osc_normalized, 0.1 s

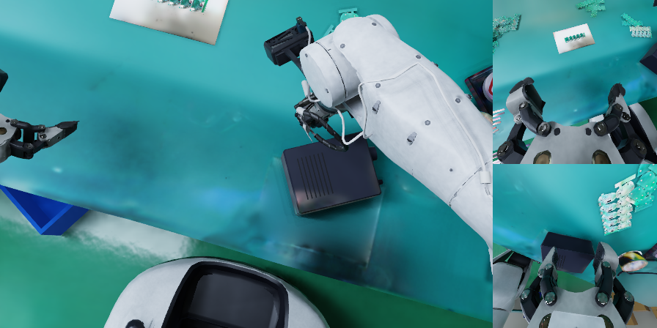R 477 -60 100, 1 0 -100, 71 -70 1, 70. L 359 340 213, 78 -23 -58, -28 -96 0, 120. Camera 243 5 921, 15 4 -99, 27 -96 0

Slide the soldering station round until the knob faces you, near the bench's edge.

[-0.072, 0.033, 0.012, 0.001, -0.005, 0.155, -0.17, 0.000, 0.000, 0.000, 0.000, 0.000, 0.000, -1.00]
